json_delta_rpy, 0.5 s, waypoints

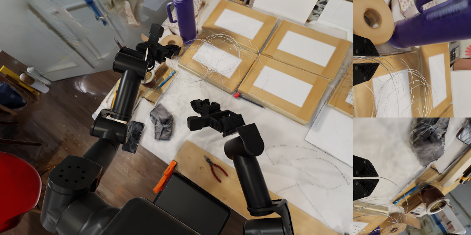R 472 206 102, 21 77 -61, 65 36 67, 2. L 676 434 117, 77 -14 -63, -18 -98 0, 11. Camera 216 -26 915, 18 30 -94, 55 -82 -16

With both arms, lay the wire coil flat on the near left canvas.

{"right": {"position": {"x": 52.0, "y": 3.0, "z": -16.4}, "rotation": {"roll": -0.2, "pitch": -0.1, "yaw": -0.3}, "grip": 0.00}, "left": {"position": {"x": 51.1, "y": 3.0, "z": -12.9}, "rotation": {"roll": -0.2, "pitch": -0.1, "yaw": 0.1}, "grip": 0.00}}
